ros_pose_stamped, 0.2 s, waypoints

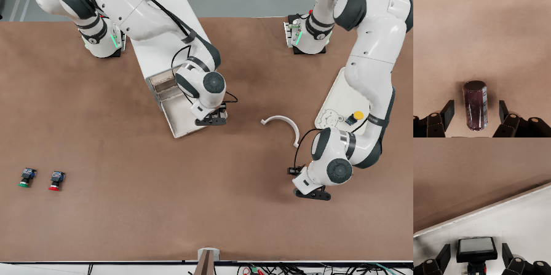R 394 6 36, -16 -7 -98, 6 -100 6, 74. L 666 390 13, -17 2 -98, -12 -99 0, 65. Camera 867 25 1045, -33 -2 -94, 0 100 -3
right_pose: {position: {x: 0.3939, y: 0.0056, z: 0.0361}, orientation: {x: 0.996, y: 0.028, z: -0.081, w: 0.034}}
right_gripper: {position: 0.0736}
left_pose: {position: {x: 0.6655, y: 0.3896, z: 0.0133}, orientation: {x: -0.994, y: 0.060, z: 0.087, w: 0.007}}
left_gripper: {position: 0.0647}

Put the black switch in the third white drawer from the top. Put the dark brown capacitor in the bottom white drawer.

right_pose: {position: {x: 0.3934, y: 0.0056, z: 0.0358}, orientation: {x: 0.995, y: 0.030, z: -0.085, w: 0.033}}
right_gripper: {position: 0.0322}
left_pose: {position: {x: 0.6654, y: 0.3896, z: 0.0132}, orientation: {x: -0.994, y: 0.066, z: 0.087, w: 0.006}}
left_gripper: {position: 0.0216}
